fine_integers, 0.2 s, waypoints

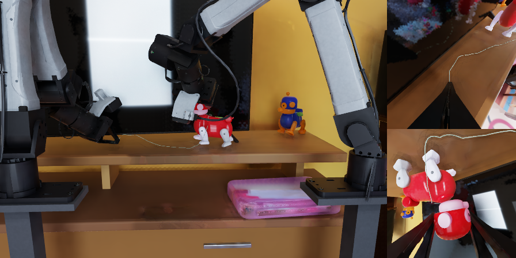R 333 -25 126, 76 -20 -62, 35 93 13, 61. L 327 213 27, 57 -58 -58, -71 -71 1, 0. Camera -516 31 232, 98 -5 -21, -5 -100 0
33339,-2475,12593,4719,21865,-509,6120,32740,21261,2668,23238,-9584,11886,14

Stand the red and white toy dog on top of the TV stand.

33349,-2452,12236,4692,21883,-607,2103,32736,21261,2654,23245,-9577,11863,0
